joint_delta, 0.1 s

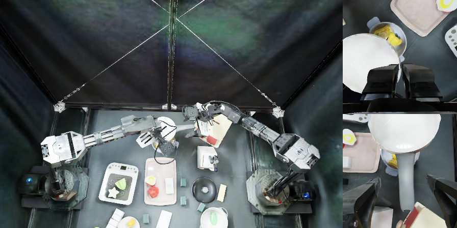R joints -48 5 16 47 50 -77, 245 -75 186, -9 68 -73, 99 10 -3, 70. L joints 23 15 -11 4 80 70, 195 64 191, 9 -4 -100, -65 76 -9, 1. Camera -207 8 1260, 44 -1 -90, 2 -100 2

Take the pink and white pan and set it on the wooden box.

R501509491504502498496 L500500500500500500499
